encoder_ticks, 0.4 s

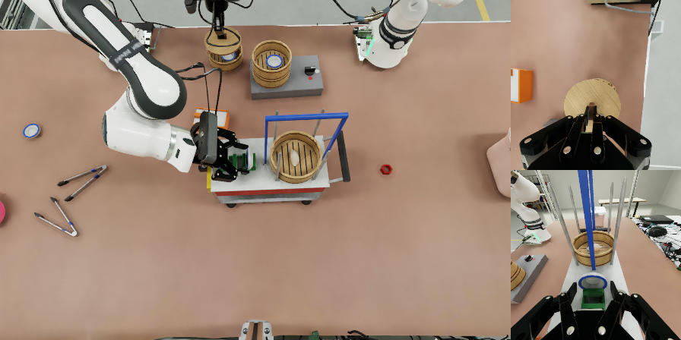R joints 8 28 29 -107 67 144 -113, 530 -14 213, -4 81 -59, 100 4 -1, 74. L joints -57 31 -37 -106 26 129 -17, 0 -114 145, 1 -2 -100, -100 -1 -1, 13. Camera 829 27 933, -35 -2 -94, 0 100 -2
2143,2370,2380,830,2805,3689,764,74,1398,2404,1624,840,2340,3518,1849,13

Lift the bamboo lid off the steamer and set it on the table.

2143,2370,2380,830,2805,3689,764,74,1475,2303,1581,793,2259,3477,1920,0
